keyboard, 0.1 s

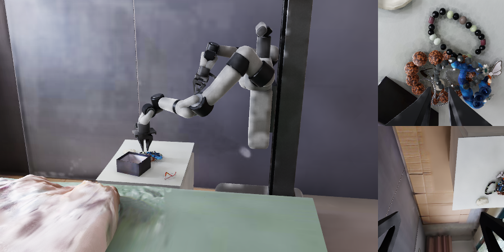R 42 562 2061, -31 95 2, -15 -3 -99, 90. L -209 777 1812, 1 100 0, 93 -1 38, 19. Camera 833, 0 34 94, 100 0 0

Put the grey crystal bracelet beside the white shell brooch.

R> x1 L> d1
